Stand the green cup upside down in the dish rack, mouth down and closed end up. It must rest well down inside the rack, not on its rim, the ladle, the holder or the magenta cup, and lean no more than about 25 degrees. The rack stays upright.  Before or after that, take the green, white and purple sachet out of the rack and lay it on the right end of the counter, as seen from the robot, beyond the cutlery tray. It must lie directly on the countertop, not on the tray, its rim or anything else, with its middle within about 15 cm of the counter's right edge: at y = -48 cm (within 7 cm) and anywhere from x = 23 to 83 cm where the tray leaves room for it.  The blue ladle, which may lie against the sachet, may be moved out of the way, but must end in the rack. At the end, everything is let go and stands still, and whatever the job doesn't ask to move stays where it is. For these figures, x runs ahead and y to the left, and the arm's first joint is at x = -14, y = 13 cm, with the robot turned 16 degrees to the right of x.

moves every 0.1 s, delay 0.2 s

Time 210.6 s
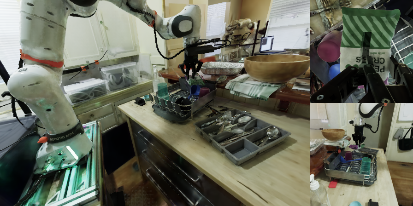C526 R549556430501600503401501489025e443456381

R501498458502512500490
R498498466503509500490
R499499464503509500490
R499500463503510500490
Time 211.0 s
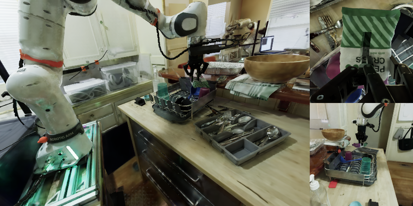C526 R552555418501600502400501499025e443455378

R501500459503512501490
R499500468503510500490
R499501467503510500490
R499502466503510501490
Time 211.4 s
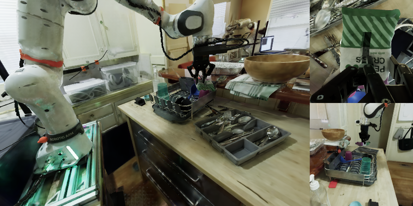C526 R555556406501600500400501509025e444455375

R501503462503512501490
R499503470503509501490
R500505469503510501490
R501508467503510501490
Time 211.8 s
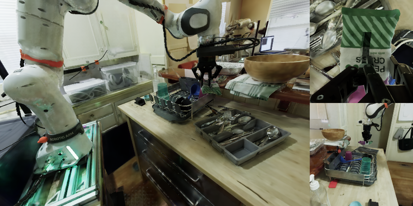C526 R558556397501600499401501517025e445455373

R503510463503512501490
R502509471503510501490
R504511470503510501490
R506512469503510501490
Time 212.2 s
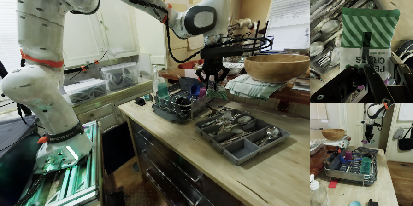C526 R560557385500600498403501526025e446455371

R509513464503512500490
R508510472504510500490
R511511471503510500490
R513512469503510499490
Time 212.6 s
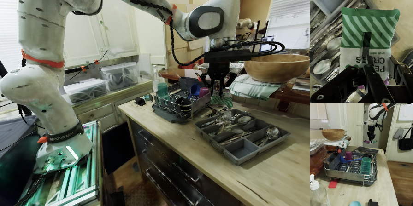C526 R561560373498600497407500536025e448457369

R515514465503512499490
R513512473503509499490
R514513471503510499490
R515514469503511499490
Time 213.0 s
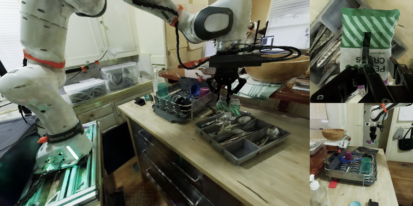C526 R563563363498600496410500543025e450458367

R517515464503512499490
R514513472503510499490
R514513470503510500490
R515514468502511500490
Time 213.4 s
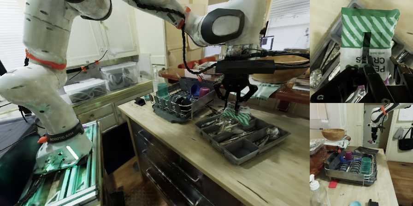C526 R567567351497600495415500553025e455462364

R515515464502512500490
R513512472503509500490
R513514470503510500490
R513514467503511500490
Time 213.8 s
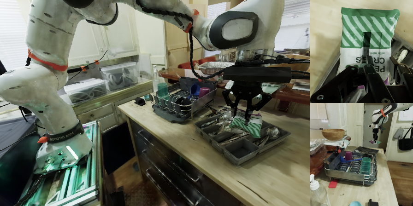C526 R570570341496600493420501560025e459466362

R515515462503512500490
R512513470503510500490
R513518471503509500490
R513523471503510500490
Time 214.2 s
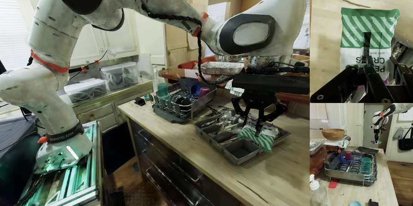C526 R572573330495600493426501567025e463471359

R515528468503511500490
R512524475503508499490
R511530479503507499490
R510536483503506499490
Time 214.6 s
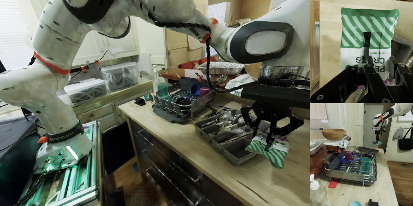C526 R575580321494600492431501573025e467478356

R511540484503506498490
R511534487503506498490
R511532490503505497490
R512528493503504496490
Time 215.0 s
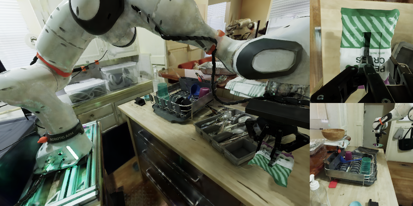C526 R575588318491599492434500575025e470484353

R511525496503503496490
R510523497504502495490
R510520497504502495490
R509517497504502495490
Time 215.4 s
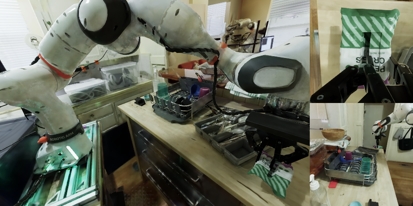C526 R575597316490599492435500576025e473490353

R509514498504502496490
R508513498504502496490
R508513498505503496490
R508514498505503495490
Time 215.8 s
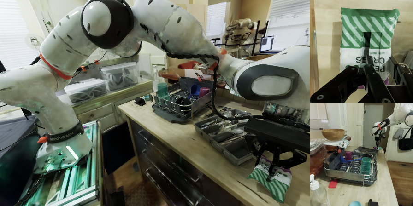C526 R576600316491599491435501576025e474492353

R508511498505503495490
R508509499504502495490
R508506499504502496490
R508504500504502496490
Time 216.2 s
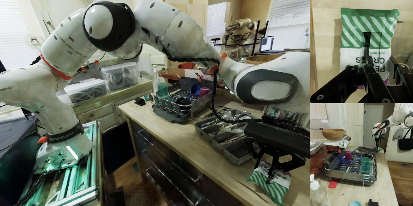C526 R576603315491599491435501576025e474493352

R508504499505502496490
R507504499505502496490
R506504498504502496490
R504503498503501497490
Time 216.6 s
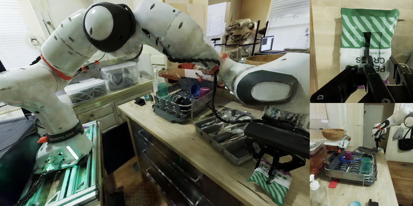C526 R577603316492599493436500577025e474494352

R502502500
R500500502
R500500503
R499500502
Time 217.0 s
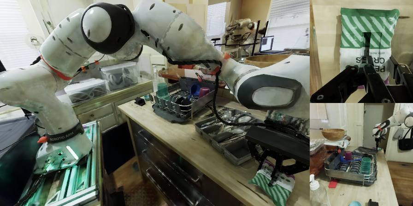C526 R578604314495600496438500578025e474494350

R498500501
R498500501
R498500500
R498500500
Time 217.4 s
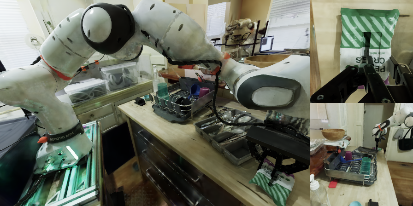C526 R578604315495600496437500577025e474494350

R498500500
R498500500
R498500500
R498500500
R498500500
R498500500
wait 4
R499499500499500501530
R499499500499500501530
R499499500499500501529
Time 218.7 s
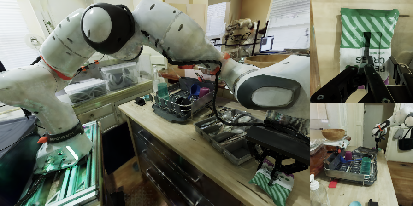C526 R578604315495600496437500577025e474494350

R499499499499500500521
R499498498499501500512
R499498498
R500498499
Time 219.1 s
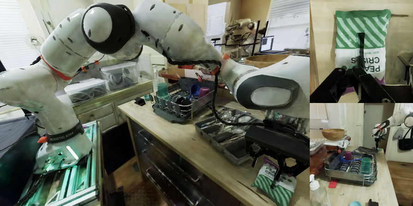C526 R578604315494600495436500577055e474494350

hold
hold
hold
hold
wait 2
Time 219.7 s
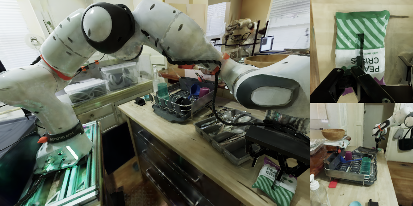C526 R578604315494600495437500578055e474494351

R500481500
R500462499
R500441499
R496427500
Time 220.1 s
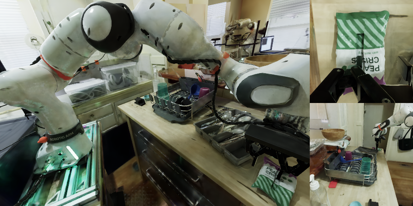C526 R578602315495600495437501578055e474493351

R493420501501499503500
R491420500500499503500
R491445500500499504500
R492470499499499504500
